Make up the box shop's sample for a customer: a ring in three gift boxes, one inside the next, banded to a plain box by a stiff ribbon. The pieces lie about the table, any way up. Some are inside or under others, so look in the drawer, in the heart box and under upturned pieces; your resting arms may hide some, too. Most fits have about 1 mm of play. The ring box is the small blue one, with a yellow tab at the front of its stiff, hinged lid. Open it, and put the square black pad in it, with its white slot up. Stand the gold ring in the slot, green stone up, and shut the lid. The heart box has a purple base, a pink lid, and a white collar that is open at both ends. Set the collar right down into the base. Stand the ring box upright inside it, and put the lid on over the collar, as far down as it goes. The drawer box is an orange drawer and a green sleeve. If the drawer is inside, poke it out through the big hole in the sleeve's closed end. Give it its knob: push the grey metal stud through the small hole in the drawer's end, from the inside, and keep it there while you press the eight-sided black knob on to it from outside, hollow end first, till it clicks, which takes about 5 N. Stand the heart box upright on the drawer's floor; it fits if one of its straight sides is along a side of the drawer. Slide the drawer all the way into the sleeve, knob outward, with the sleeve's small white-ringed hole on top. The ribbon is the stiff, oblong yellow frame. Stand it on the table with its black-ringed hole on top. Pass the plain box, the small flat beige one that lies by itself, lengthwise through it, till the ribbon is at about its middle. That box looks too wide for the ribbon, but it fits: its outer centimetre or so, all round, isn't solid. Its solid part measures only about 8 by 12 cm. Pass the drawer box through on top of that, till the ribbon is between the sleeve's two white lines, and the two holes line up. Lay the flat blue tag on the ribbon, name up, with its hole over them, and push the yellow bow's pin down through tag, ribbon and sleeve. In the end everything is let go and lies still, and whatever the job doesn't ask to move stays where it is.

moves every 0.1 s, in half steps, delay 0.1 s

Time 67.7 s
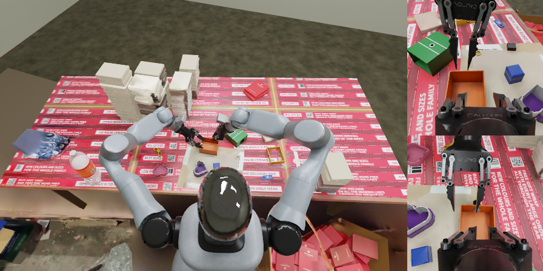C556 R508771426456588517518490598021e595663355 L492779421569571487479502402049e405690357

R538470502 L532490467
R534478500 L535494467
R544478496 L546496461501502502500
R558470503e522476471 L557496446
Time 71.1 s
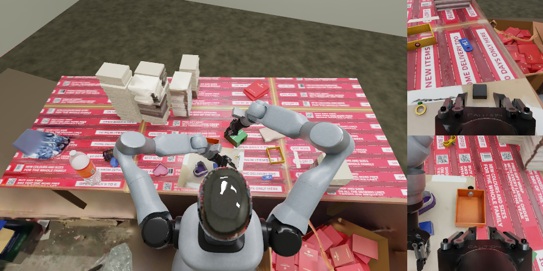C556 R524761426456588517518490598021e603655346 L535793385568570479470501405049e417693365

L512514498500502500500
L507508499
L506508498
L507510496
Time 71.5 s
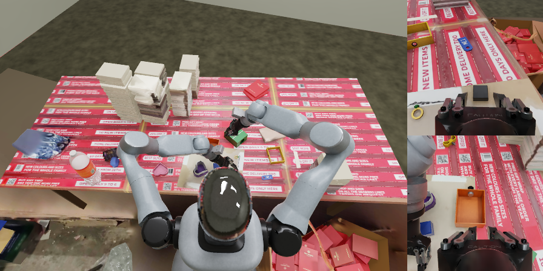C556 R524761426456588517518490598021e603655346 L537795384568570479469501405049e420695367

L510512497
L510510497
L504506499
hold
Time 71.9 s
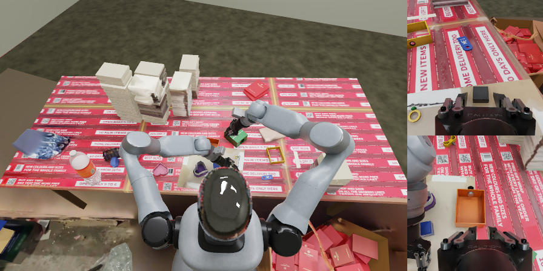C556 R524761426456588517518490598021e603655346 L539797384568570479469501405049e421696367

hold
hold
L500500500500500500460
L500500500500500500460
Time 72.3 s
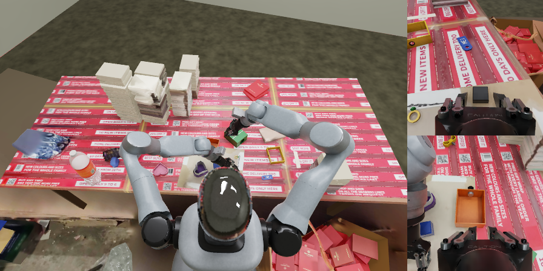C556 R524761426456588517518490598021e603655346 L539797384568570479469501405043e421696367

L500500500500500500462
L500500500500500500473
L500500500500500500473
L500500500500500500473
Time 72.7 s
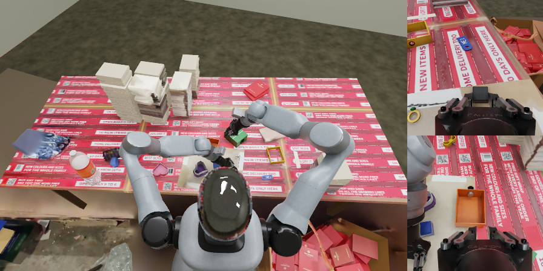C556 R524761426456588517518490598021e603655346 L539797383568570478469501405028e421695367

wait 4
L500490500
L500478500
L500458503504504499490
L497448505507508499490
L491462508516518497490
L488482510522526495490
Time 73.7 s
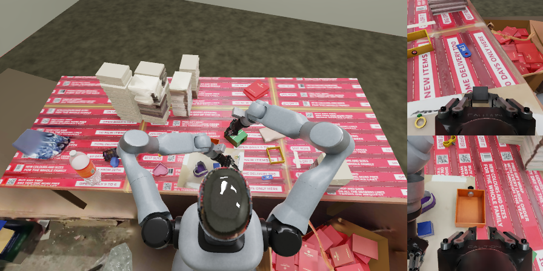C556 R524761426456588517518490598021e603655346 L539790384567571478464505407028e420692367

L485496510523528493490
L485498516523528493490
L485498513523528493490
L486498514525528495490
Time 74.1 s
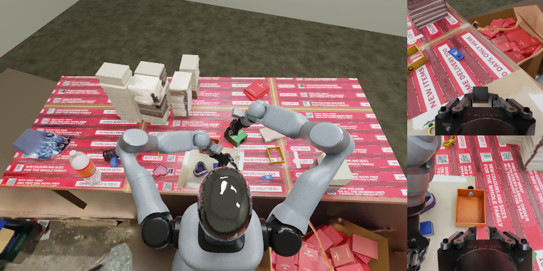C556 R524761426456588517518490598021e603655346 L536789387566571476447522418028e420690366

L488498510525528495490
L489498512526528494490
L489498512525528492490
L489498512523528493490e508484501
